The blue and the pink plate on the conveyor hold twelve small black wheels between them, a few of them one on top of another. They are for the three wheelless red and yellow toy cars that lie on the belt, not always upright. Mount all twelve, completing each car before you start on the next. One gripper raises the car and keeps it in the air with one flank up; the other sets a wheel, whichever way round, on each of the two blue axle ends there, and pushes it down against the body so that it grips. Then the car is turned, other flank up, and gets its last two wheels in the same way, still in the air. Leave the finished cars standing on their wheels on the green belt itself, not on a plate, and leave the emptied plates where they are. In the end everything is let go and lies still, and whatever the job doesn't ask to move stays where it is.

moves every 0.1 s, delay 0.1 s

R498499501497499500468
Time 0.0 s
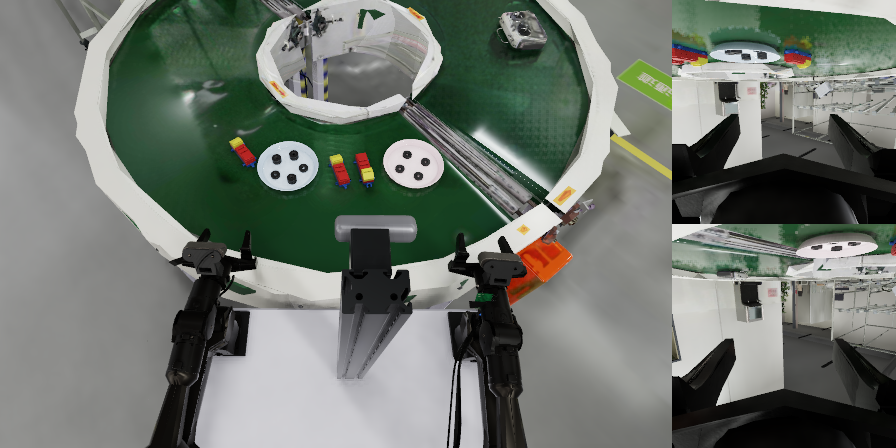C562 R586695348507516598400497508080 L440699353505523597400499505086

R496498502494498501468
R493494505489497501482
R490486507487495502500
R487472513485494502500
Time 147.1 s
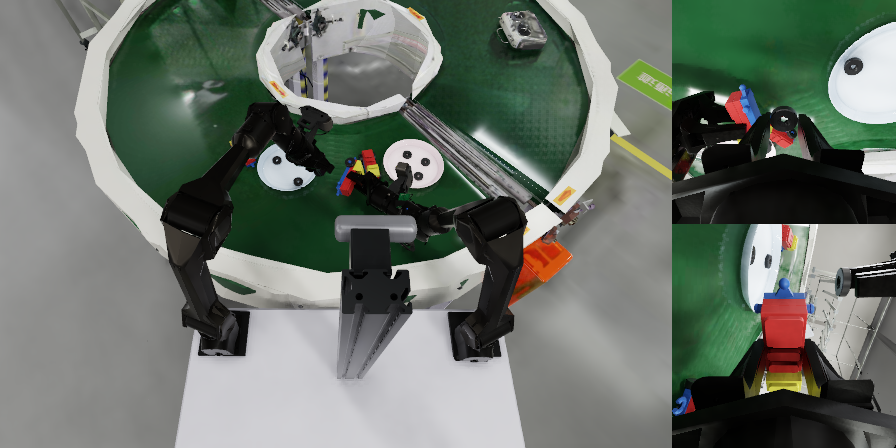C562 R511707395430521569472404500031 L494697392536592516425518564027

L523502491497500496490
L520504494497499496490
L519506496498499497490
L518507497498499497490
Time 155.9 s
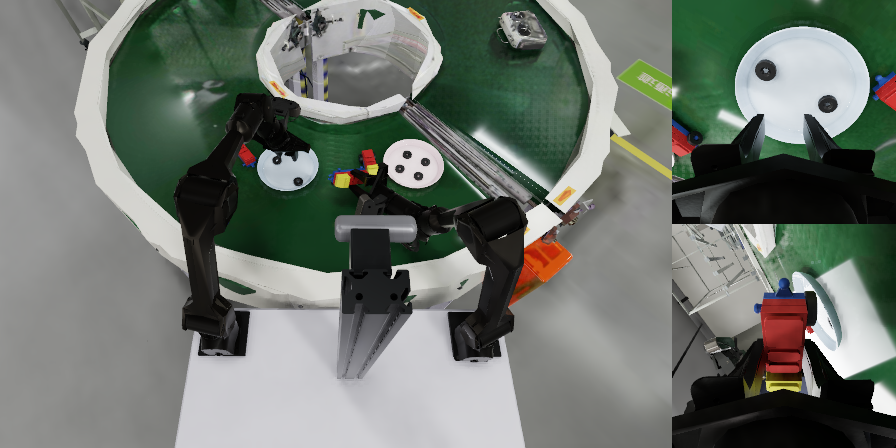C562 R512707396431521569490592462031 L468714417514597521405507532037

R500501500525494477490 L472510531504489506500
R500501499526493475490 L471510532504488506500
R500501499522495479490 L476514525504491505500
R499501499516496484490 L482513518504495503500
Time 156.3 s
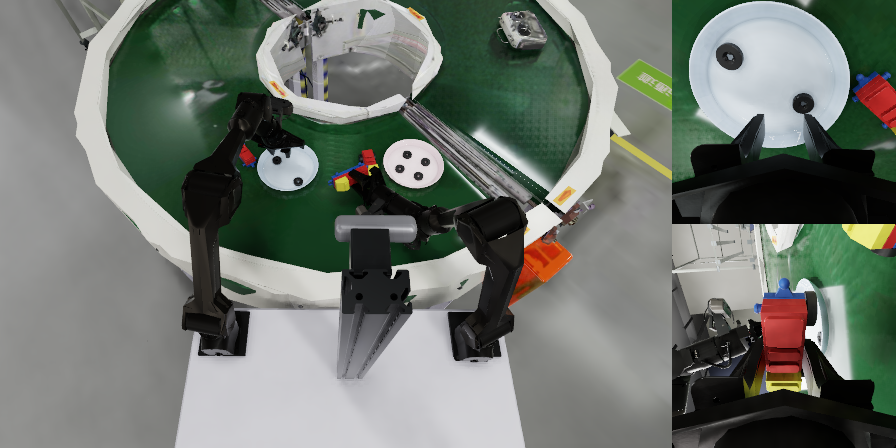C562 R512707396431520569517598488031 L463721424507597522402502522037

R500502499512497488490 L486511514505498502500
R501502500507498493490 L489504511505499502500
R501502500503499496490 L491498508504500502500
R500502499 L492494506504500502500
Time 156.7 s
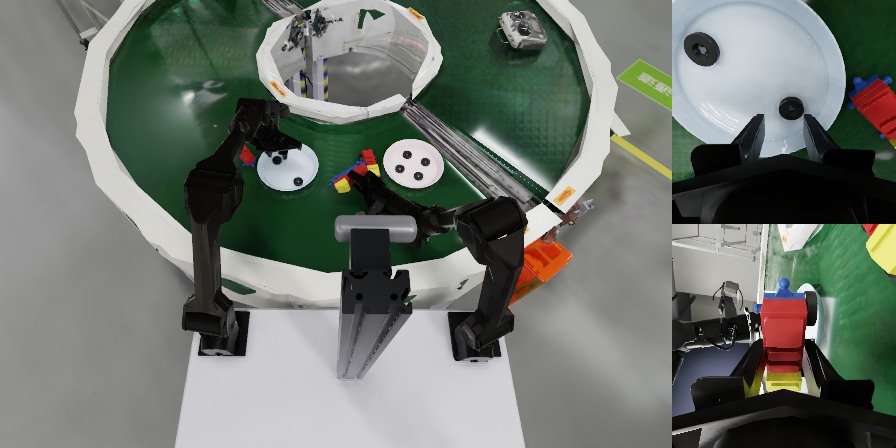C562 R512707396431520569527596499031 L461726427506597523402502520037

R500502499 L492492505504500502500
R500502499 L492491505504500502500
R500502499 L492491505504500502500
R500502499 L493491505503500502500
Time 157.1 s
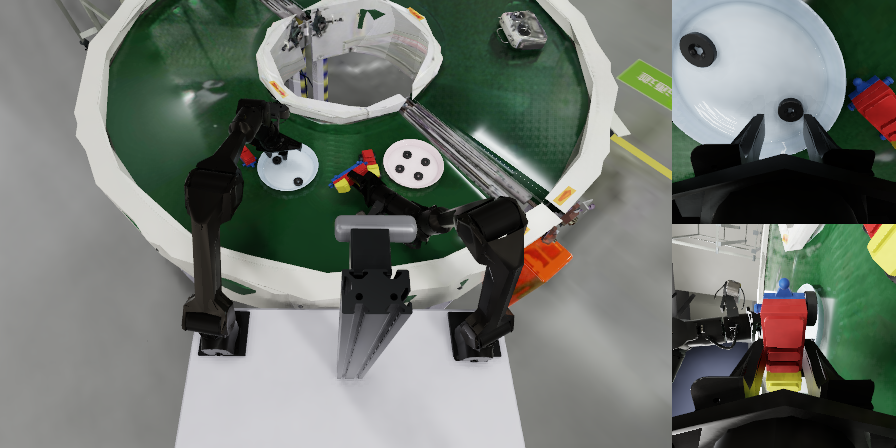C562 R512707396431520569528596500031 L460727427506597523402501520037

L495497504
L497502502
L499506502
L500508501
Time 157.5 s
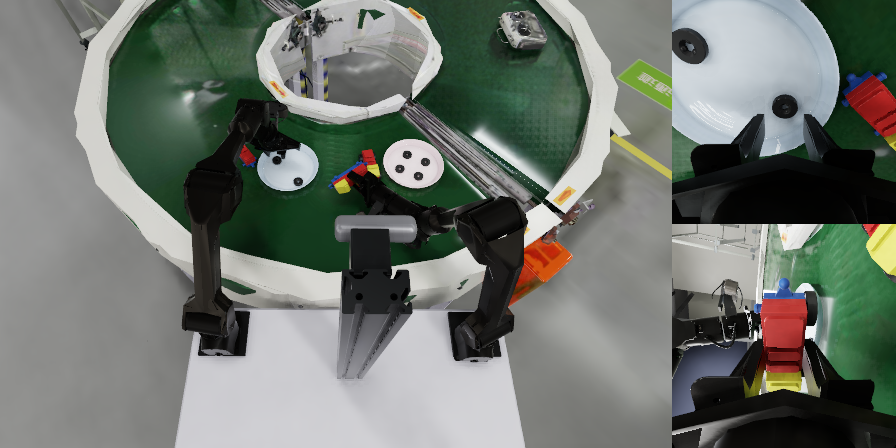C562 R512707395431521569528596499031 L459727428505597525402500520037

L500508501
L500509501
L500511500
L499510500
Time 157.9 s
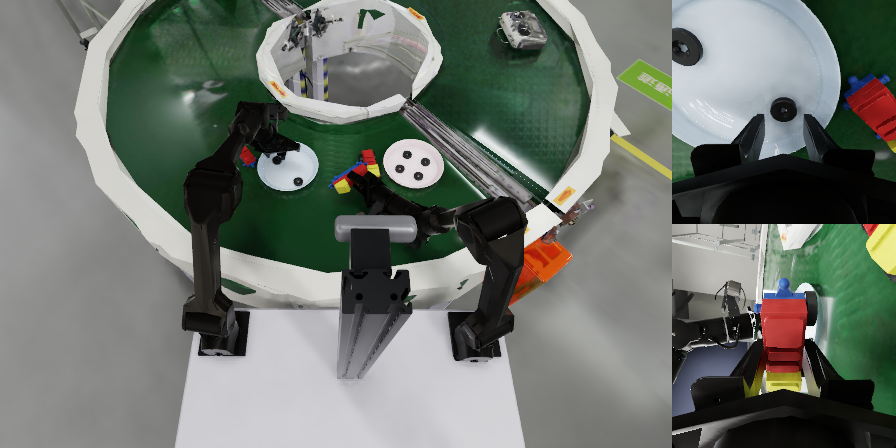C562 R512707395431521569528596499031 L459729428505596526402500519037

L500508500
L500506500
L500505499
L500505499
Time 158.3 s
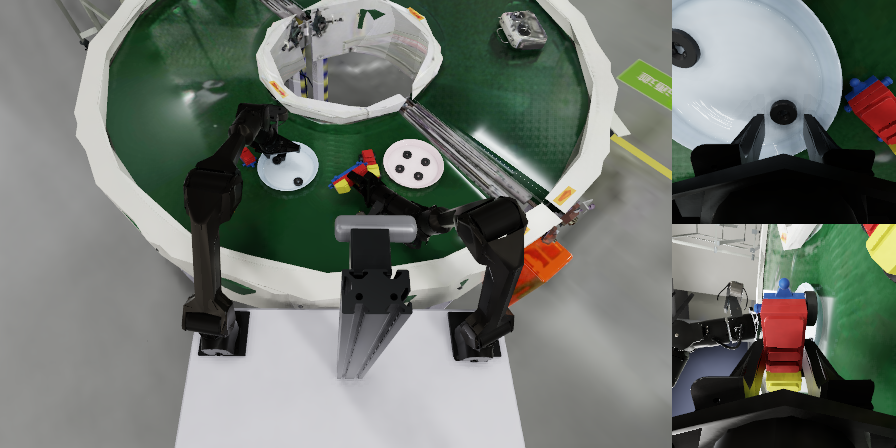C562 R512707395431521569528596499031 L459729428505596526402500519037

L500505499
L499504500
L500503500
hold
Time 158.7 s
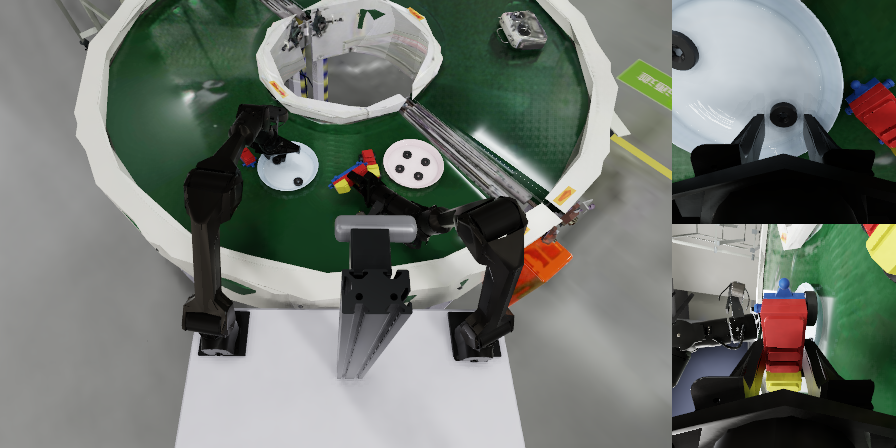C562 R512707395431521569528596499031 L459731428505597525402500520037

hold
hold
hold
L500499500500500500478
L500499500500500500478
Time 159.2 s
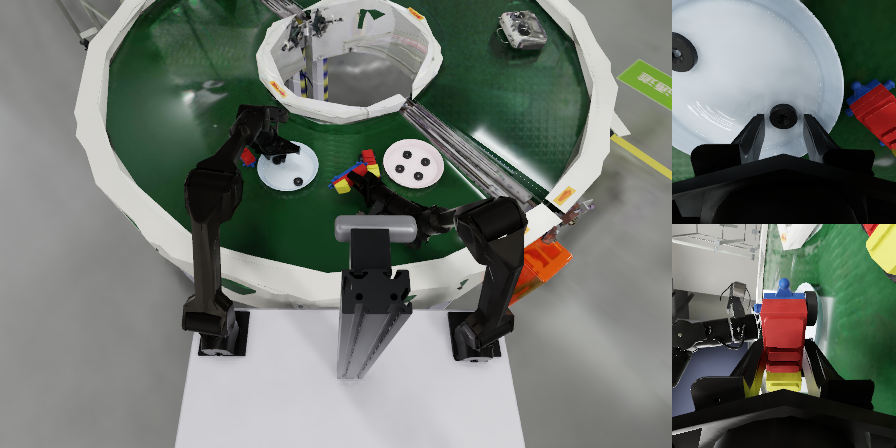C562 R512707395431521569528596499031 L459731428505597525402500520027

L500499500500500500489
L500499500500500500490
L500499500500500500490
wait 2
L500486500
L501473499
L510462495500501498490
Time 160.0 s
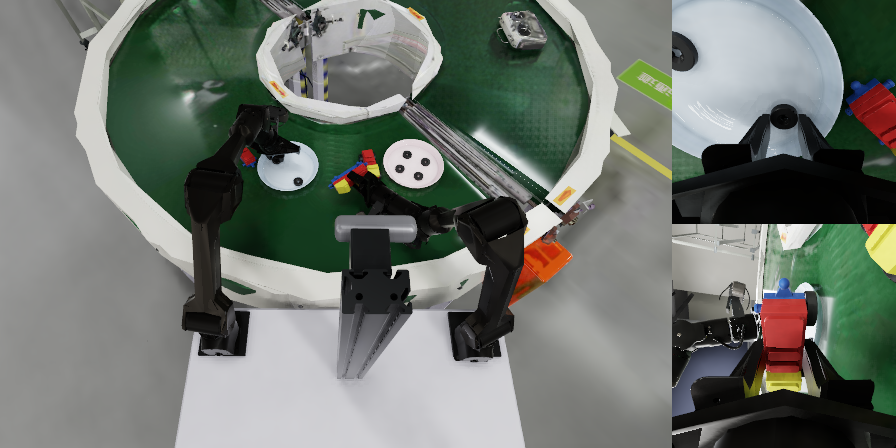C562 R512707395431521569528596499031 L459729428505597525402499520027

L520456490501502496490
L531460485501504494490
L540465482501504492490
L543470481500505491490
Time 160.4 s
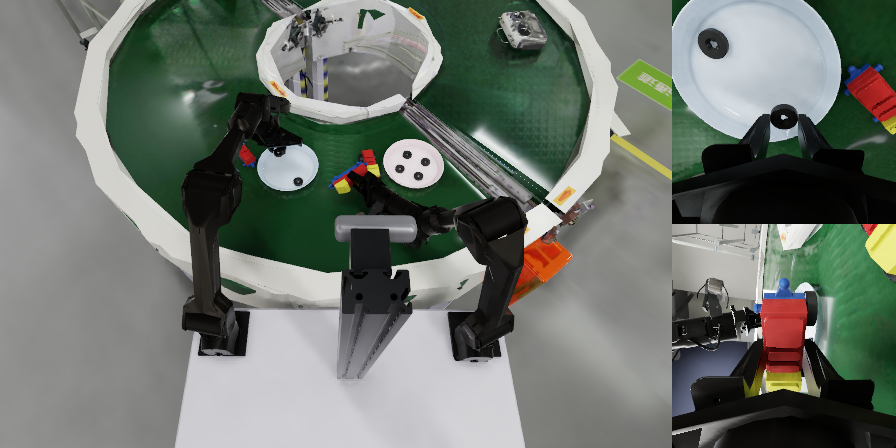C562 R512707395431521569528596499031 L465717426508596527403502523027

L532481484499503493490
L531484483498503493490
L534483481498503493490
L540479478499503492490
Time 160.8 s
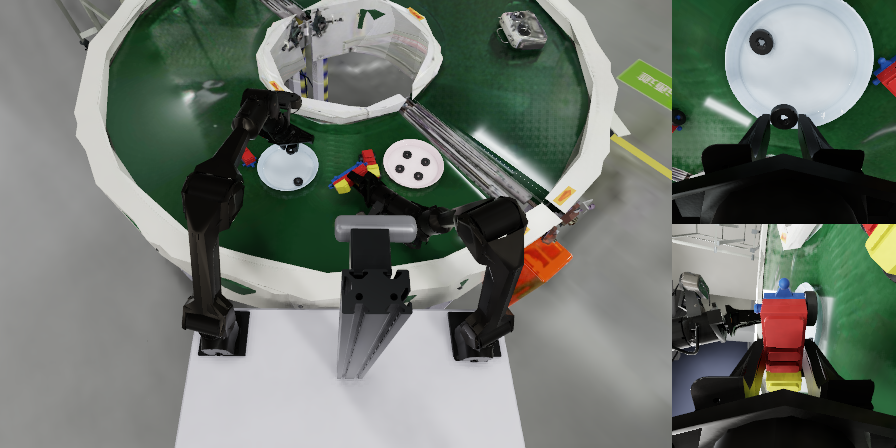C562 R512707395431521569528596499031 L474711422515595527404507527027

L534482481499503493490
L534482481499503492490
L536481481498503492490
L540478479498503491490
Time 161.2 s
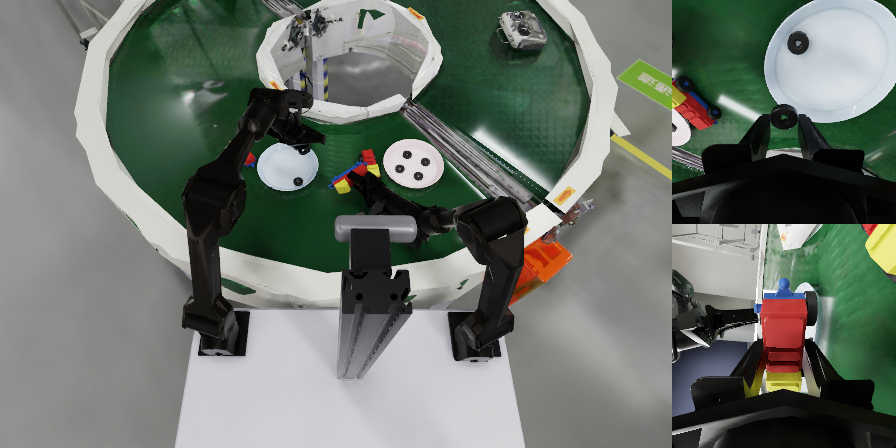C562 R512707395431521569528596499031 L483705417521594527406512531027

L534482482498503492490
L535479483499503491490
L538477483500503491490
L543475481500504490490
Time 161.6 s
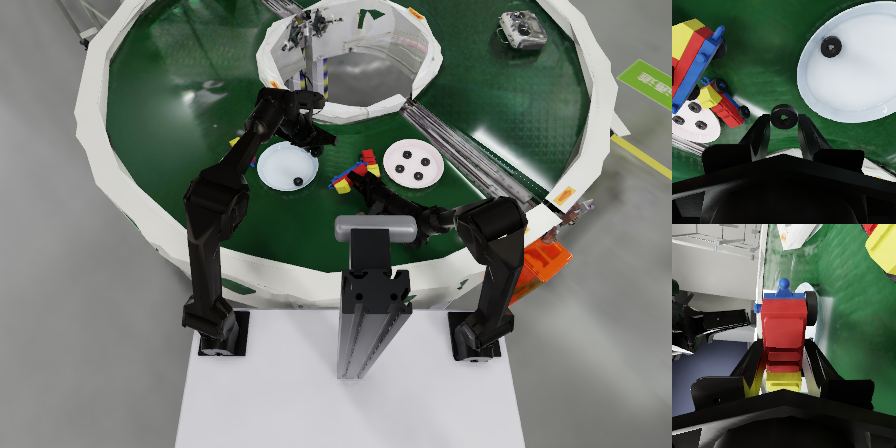C562 R512707395431521569528596499031 L492701411527593525408518534027

L537478484499503491490
L537483486499502493490
L536487487499501494490
L536490488499500495490
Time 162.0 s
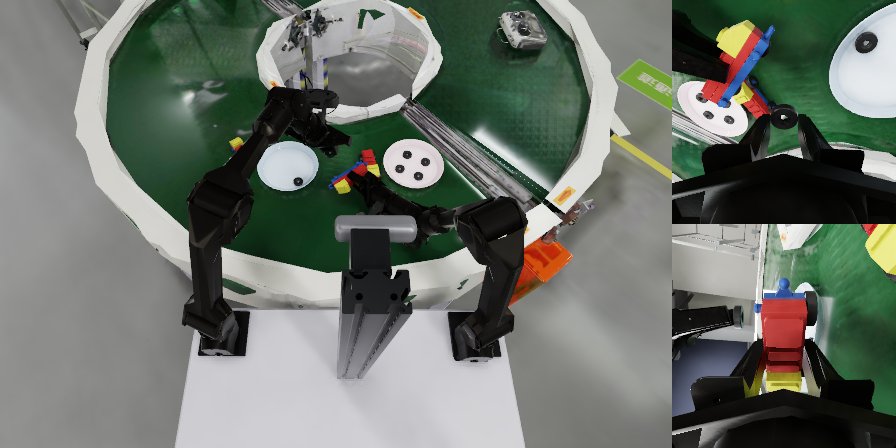C562 R512707395431521569528596499031 L503695407533591524410523537027

L533492489499500496490
L526495492499500497490
L521501494
L517504496
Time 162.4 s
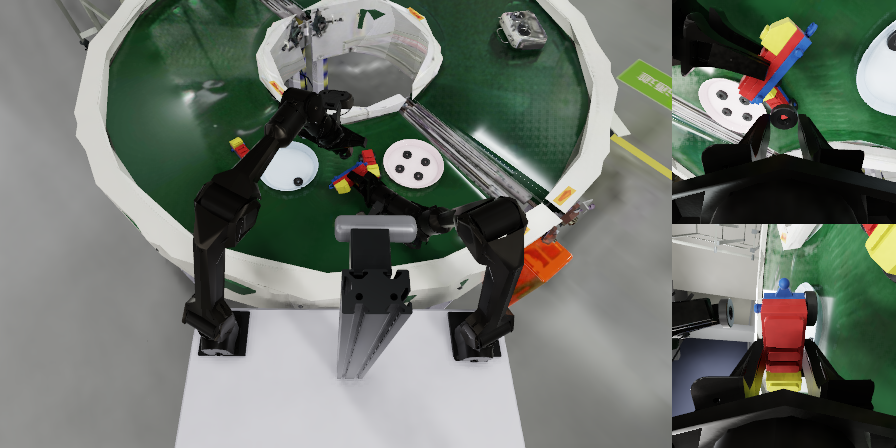C562 R512707395431521569528596499031 L510694404534591524410524538027

L515505497
L514505498
L515504499
L515504500
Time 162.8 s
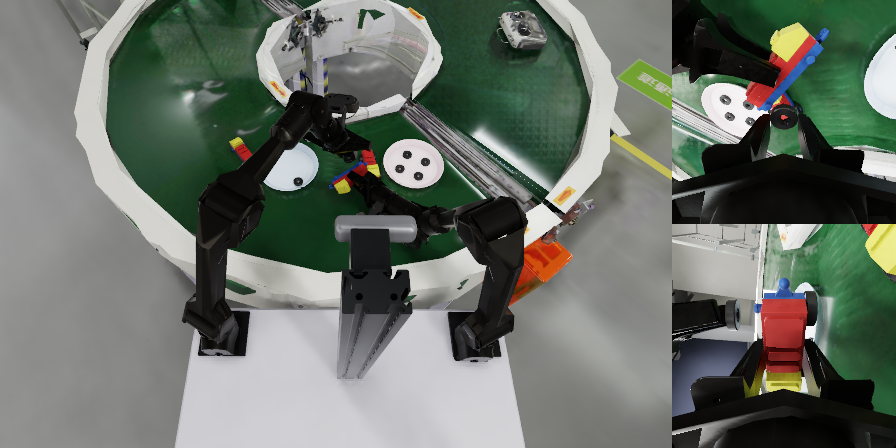C562 R512707395431521569528596499031 L512696403534591523410524538027

L515505500
L512504500
L510502501
L508500501
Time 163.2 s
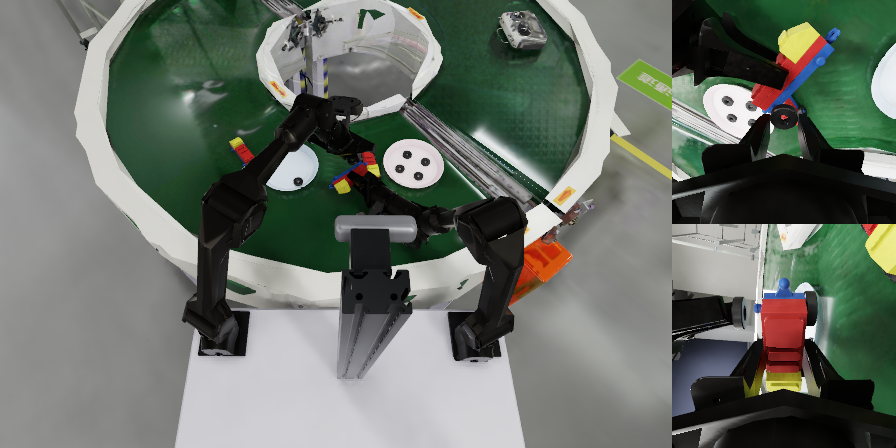C562 R512707395431521569528596499031 L514697403534591523410524538027

L507500501
L507500501
L507500501
L507500500
L505499500
L504499500
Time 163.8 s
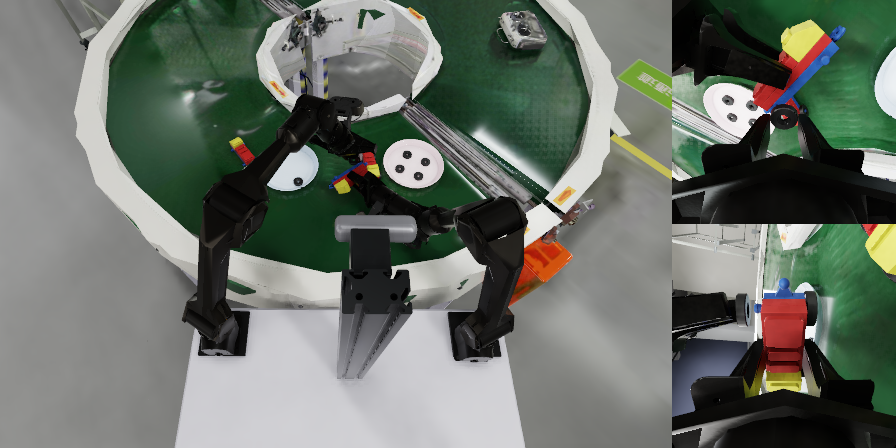C562 R512707395431521569528596499031 L515697403534591524410524537027

L502499499
L502499499
hold
hold
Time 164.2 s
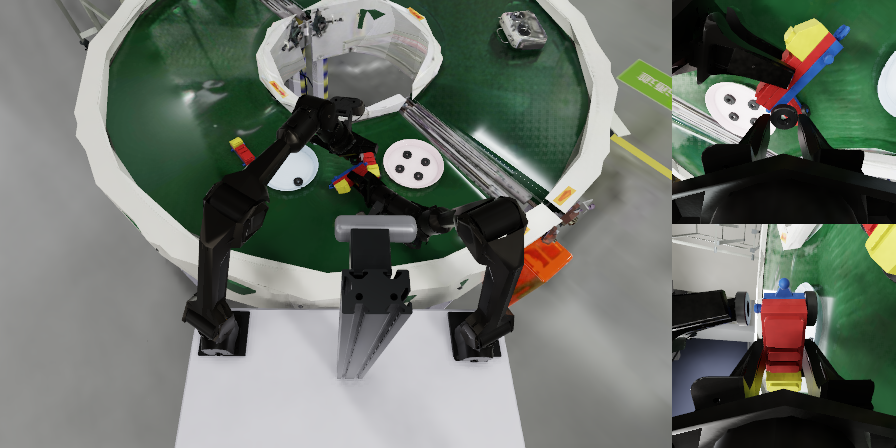C562 R512707395431521569528596499031 L516697403535591524410525537027

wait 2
L501500498
L502501496
L502502497
L501503497
L500502498
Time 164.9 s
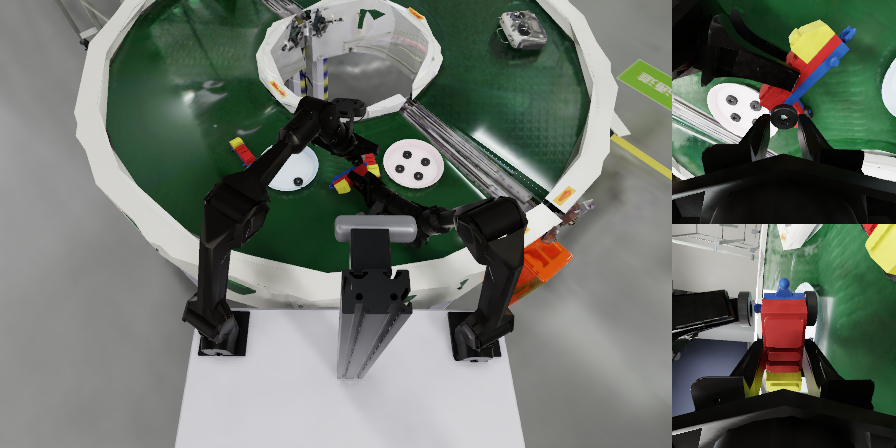C562 R512707395431521569528596499031 L517698402535591524411525537027

L499502498
L499502498
L499502498
L499503498
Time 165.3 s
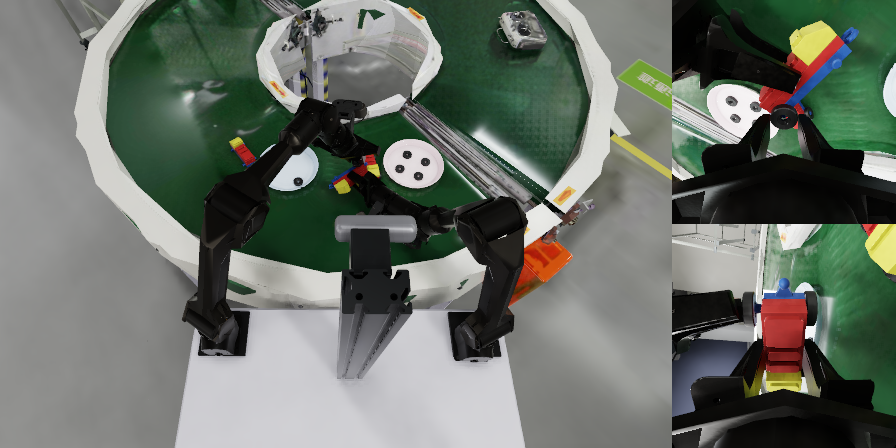C562 R512707395431521569528596499031 L517699402535590524411525537027

L499503498
L499504497
L499505497
L499508497
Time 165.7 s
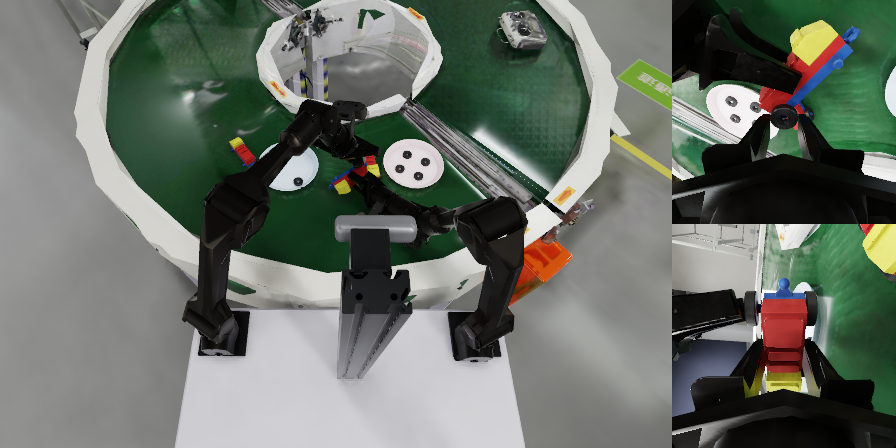C562 R512708395431522569528596498031 L517700402535590524411525537027

L500508497499500501490
L500509497
R499498501 L500511497498501501490
R499498500 L500513496
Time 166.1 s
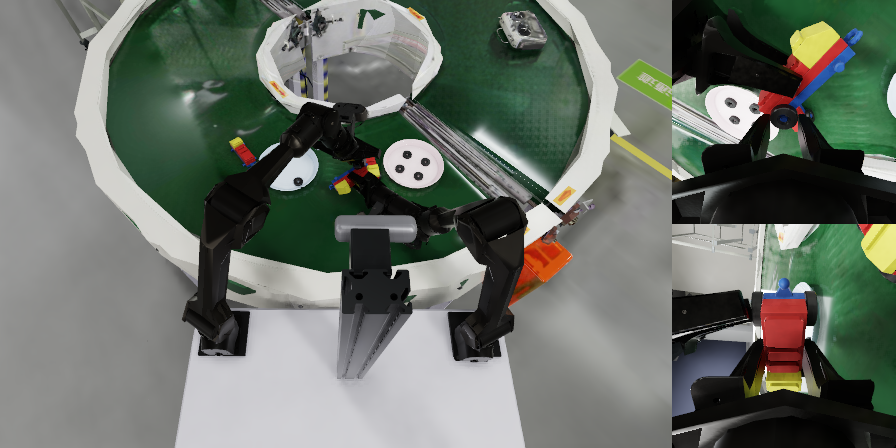C562 R512708395431522569529596498031 L518701402536590524411526537027

R498497500 L500514496
R498497500 L500514496
R498496501 L499512496
R498495501 L498504497
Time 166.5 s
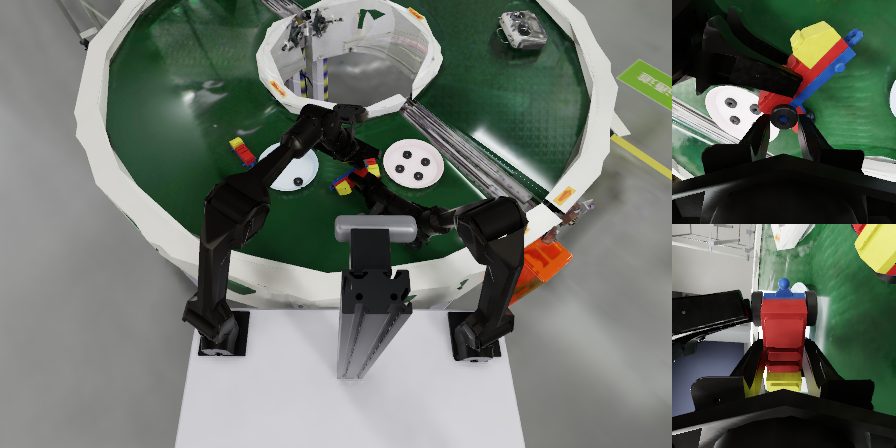C562 R512709395431523569529596497031 L518702402536590524411526536027

R497495500 L496496498
R497495500 L496496498
R499497501 L496500498498501502490
L497503498
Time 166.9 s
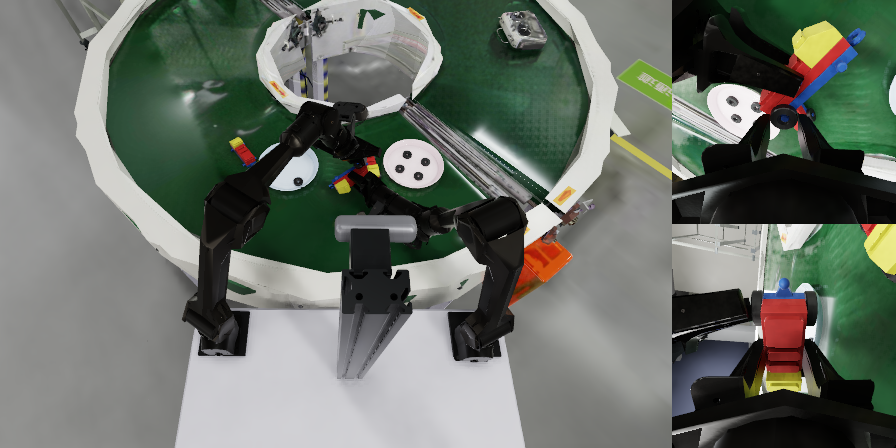C562 R512707396431520569527596499031 L518700402536590524411526537027

R501503500 L497505497
R501503500 L497505497
R501503500 L497505497
R501503500 L498504497
R501502500 L498504498
L498503498
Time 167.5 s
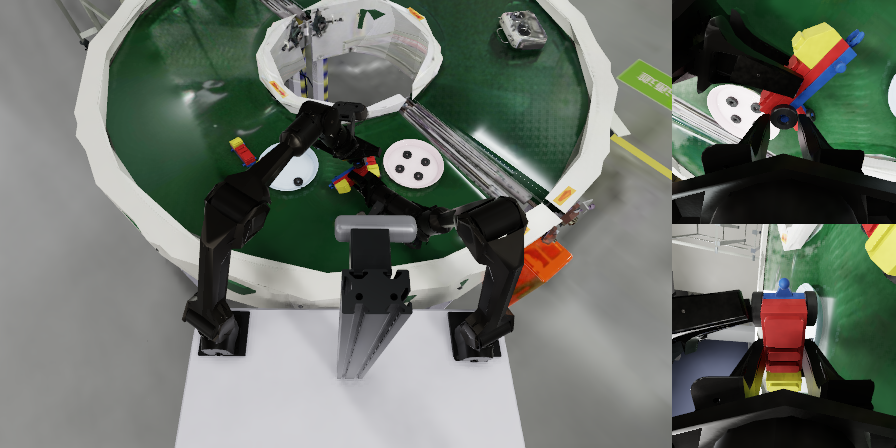C562 R512707395431521569528596499031 L518700402536590523411526537027

L498502498
L498501499
hold
hold
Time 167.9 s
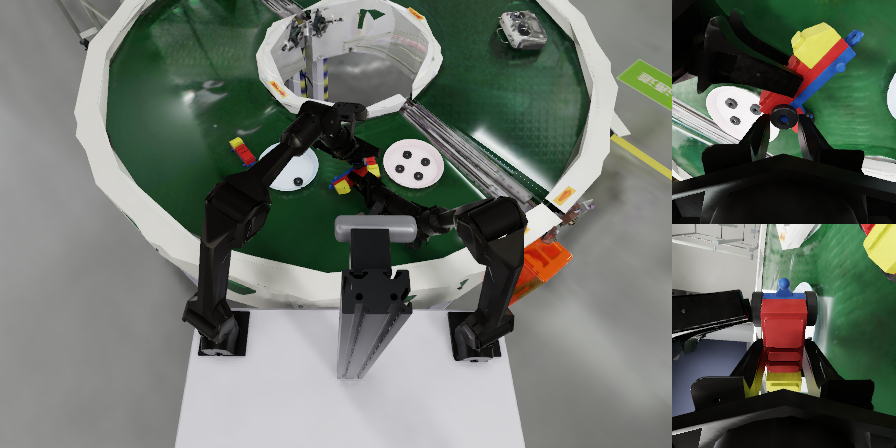C562 R512708395431521569528596499031 L518701402536591523411526536027

hold
hold
L500501500500500500516
L500501500500500500516
L500500500500500500511
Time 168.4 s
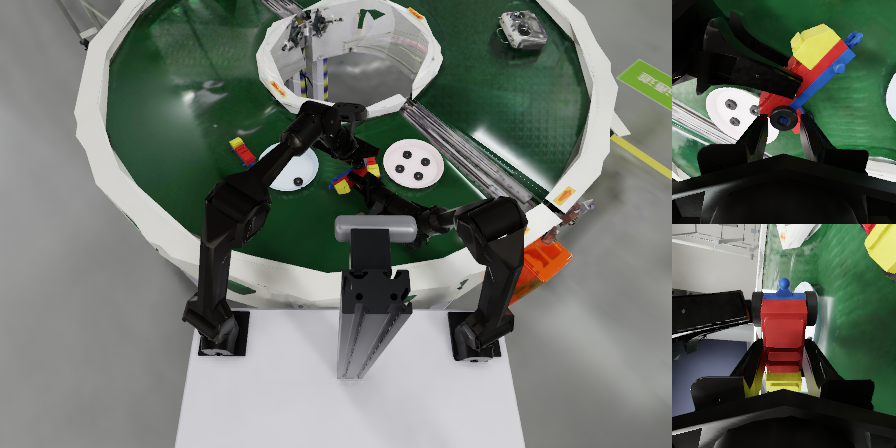C562 R512708395431521569528596499031 L517701401535591522410526536041

hold
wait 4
L497488501
L494477501502499499500
L489469502503498498500
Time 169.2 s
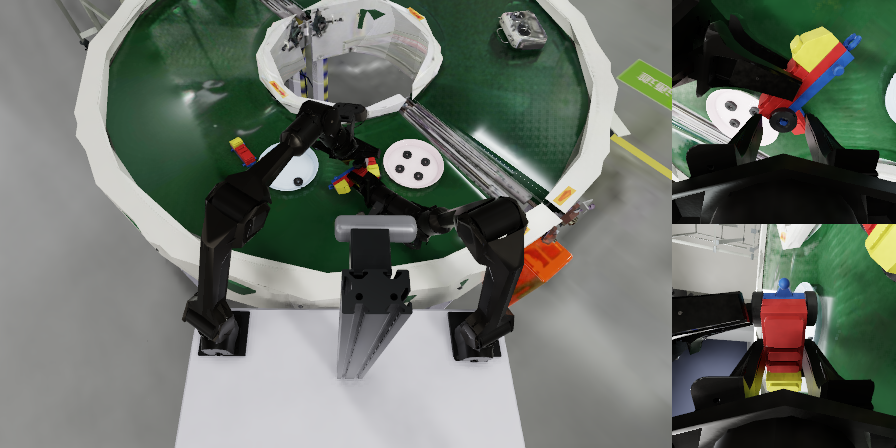C562 R511707395431521569528596499031 L517700401535591521411526537042

L485463503504498498500
R500502501 L474468507504498498500
L464475509503498498500
L460490510501495500495
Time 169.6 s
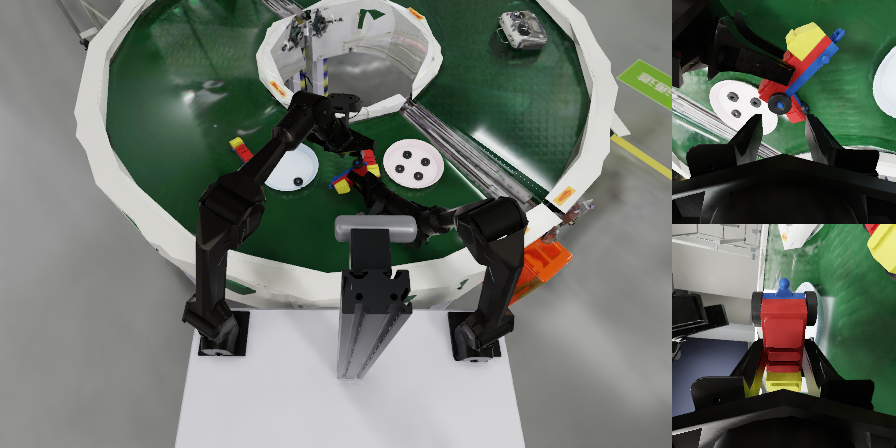C562 R511707395430521569528596499031 L511692403536590525410526536042

R500502500 L461502507499491501495
R500502500 L467514504496485503500
R500502500 L472520504495480504500
R500502500 L473523507496477505500
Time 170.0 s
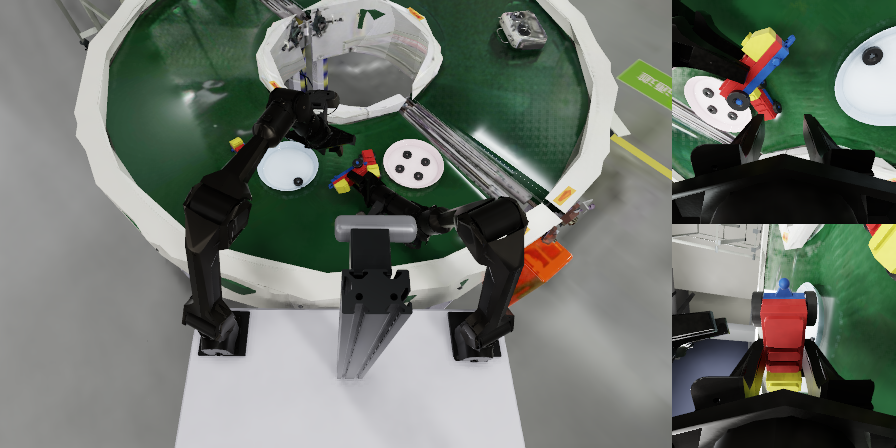C562 R511707395430521569528596500031 L498697404527593525405522520037

R500502500 L472524507496476505500
R500502500 L472525507496476506500
R500502500 L471525507495476506500
L470527508495475506500
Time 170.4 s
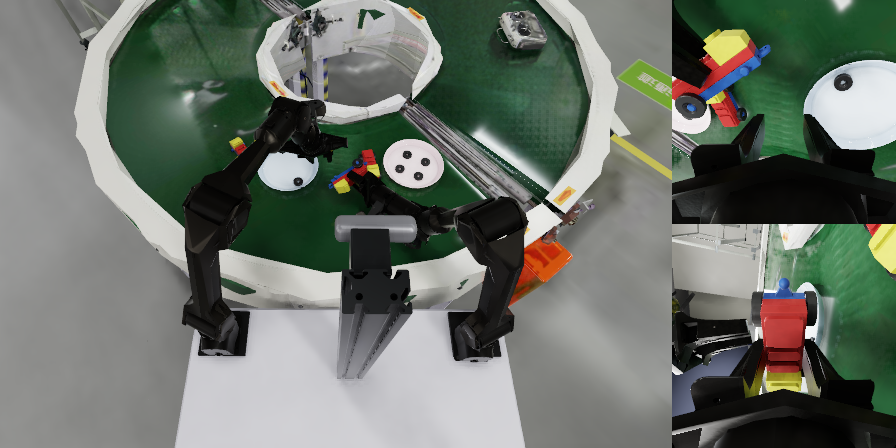C562 R511707395430521569528596499031 L492703405516595525402517498037

R500502500 L469531507495475507500
L468533507494476508500
L468533506494476508500
L469533505494476508500
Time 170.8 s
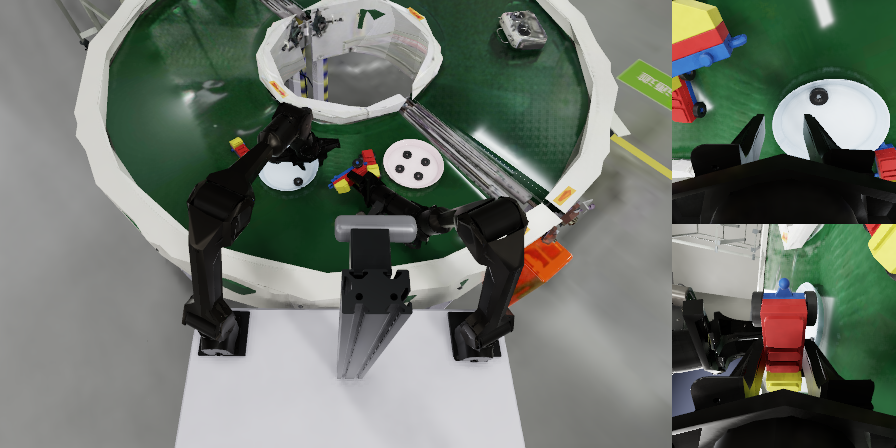C562 R511707395431521569528596499031 L484714407503598521405509469037

L470532503493477509500
L476523501495483508500
L481521500496491506500
L484517500499496504500
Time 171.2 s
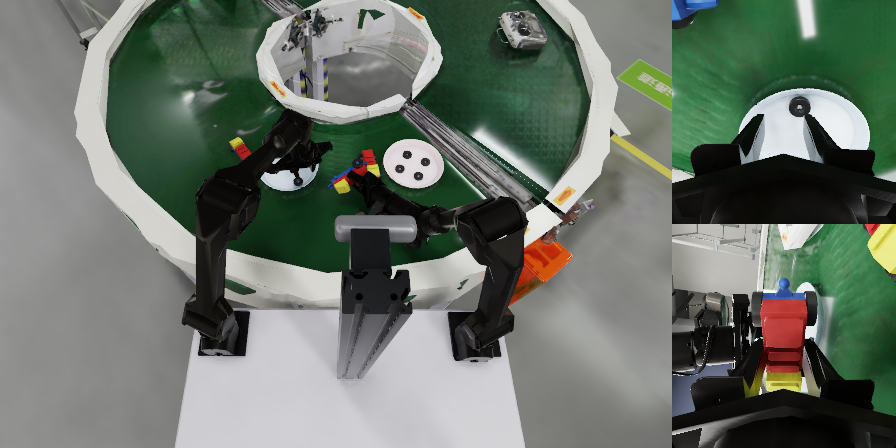C562 R511707395431521569528596499031 L480721408496599516411504454037

L486517500499498504500
L487518500499498504500
L488513500499499504500
L488509500500499504500
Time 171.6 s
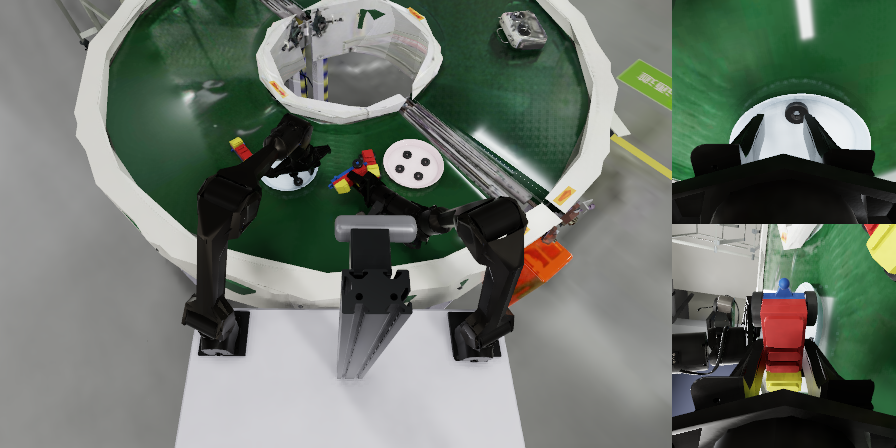C562 R511707395431521569528596499031 L480726408495599516412503453037

L488505500500499504500
L488504500500499504500
L489503500499499504500
L489502499499499504500
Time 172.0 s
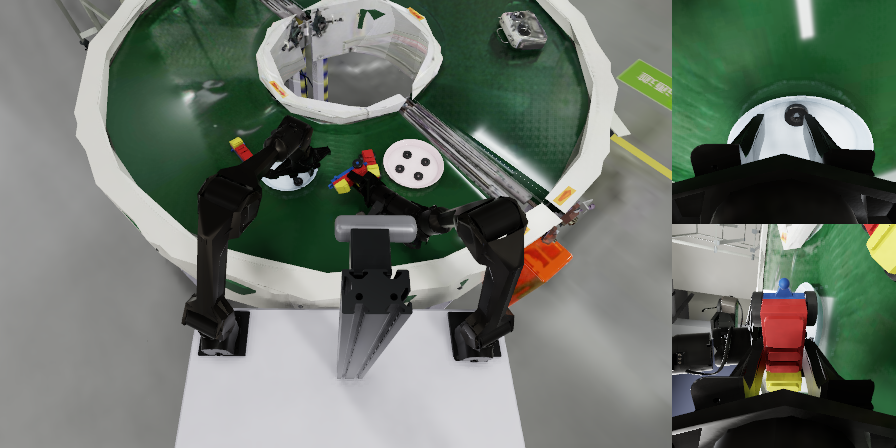C562 R511707395431521569528596499031 L479726408495599516412503453037

L490502499499499503500
L493505498
L496508497
L498509498
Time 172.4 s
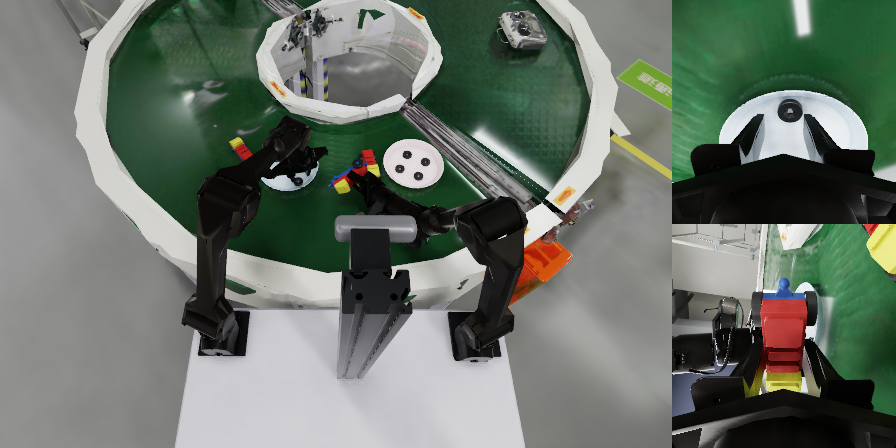C562 R511707395431521569528596499031 L477727408492598516412501452037

L500510499
L501510501
L501508501
L501505501
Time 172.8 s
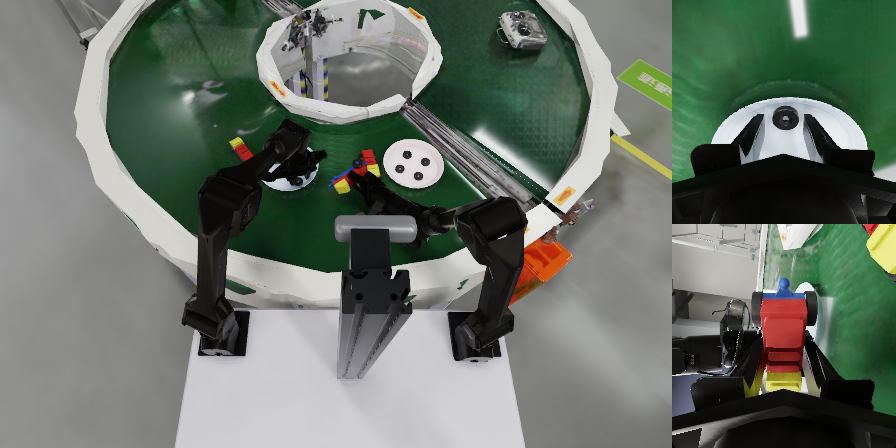C562 R511707395431521569528596499031 L476730408492599515412500452037

L501502501
hold
hold
L500501501500500500478
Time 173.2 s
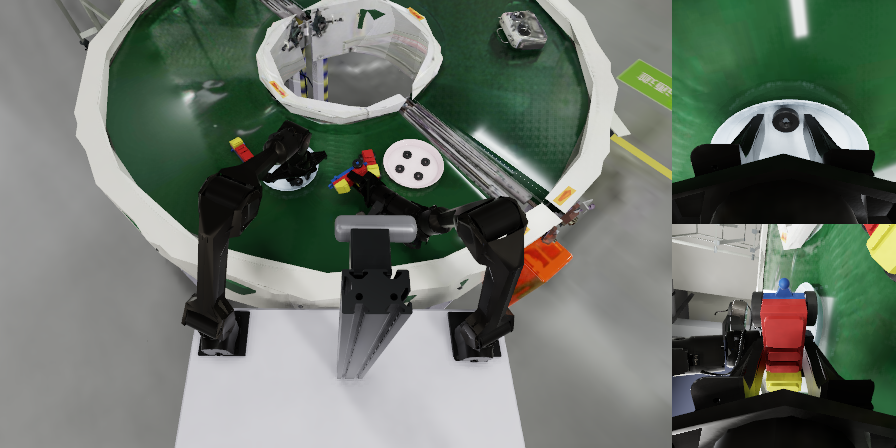C562 R511707395431521569528596499031 L476731408492598515412500452037

L500501501500500500478
L500500500500500500489
L500500500500501500490
L500500500500500500490
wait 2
L501487500
L501474500
L502466498500505499490
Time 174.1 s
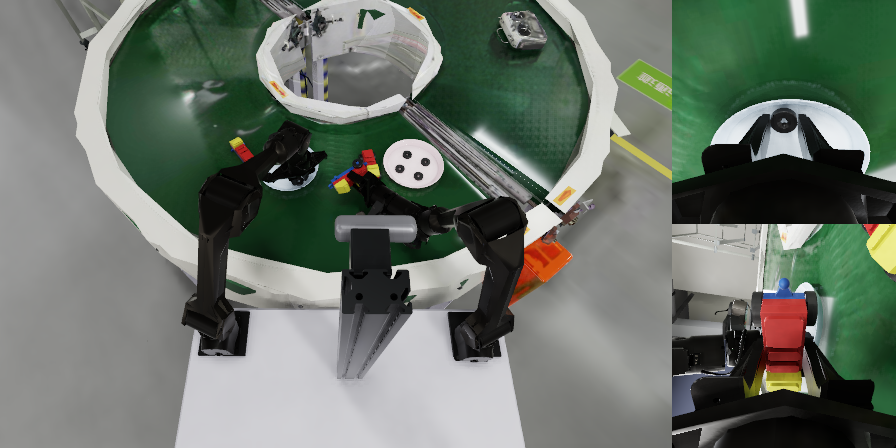C562 R511707395431521569528596499031 L477729409492598516412501452027

L503463495499510499490
L505467493499517497490
L508473493499521496490
L508477492499523495490
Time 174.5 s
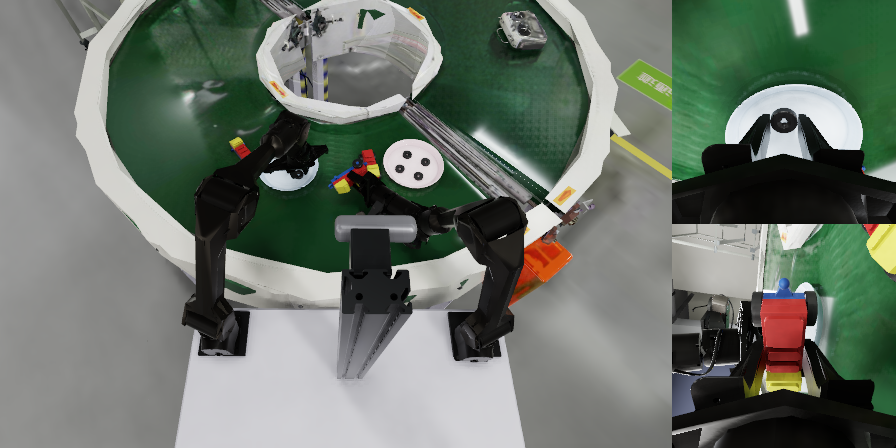C562 R511707395431521569528596499031 L477721407495599515406501466027

L509479493500524495490
L510478492500524494490
L511479491501524494490
L512479490501524494490
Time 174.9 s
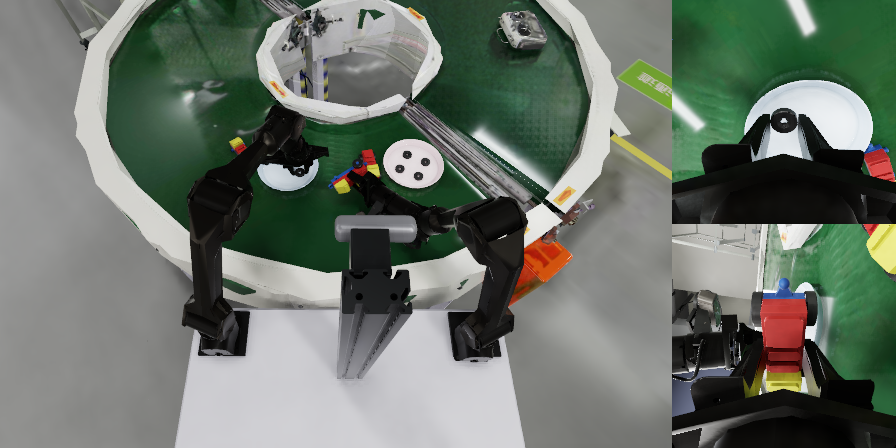C562 R511707395431521569528596499031 L478716406503599515400504492027

L512480490502524494490
L512481489502525494490
L512482489502525494490
L513483489502524493490
